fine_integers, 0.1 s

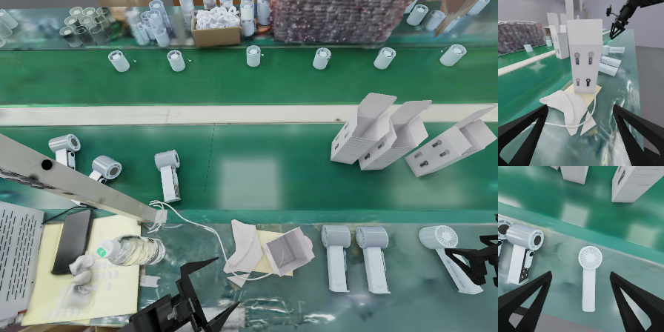R 421 -590 125, 39 10 -91, 28 -96 1, 90. L 351 -43 97, 47 -84 -26, -87 -49 -1, 99. Camera 403 -108 643, 39 1 -92, 0 -100 -2
42082,-59019,12461,-29961,-4355,-6368,8955,35062,-4283,9730,18084,-10737,13974,9919

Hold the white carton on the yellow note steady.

42921,-59842,11950,-29942,-4177,-6026,8904,35727,-5856,9592,17602,-10762,13888,9919
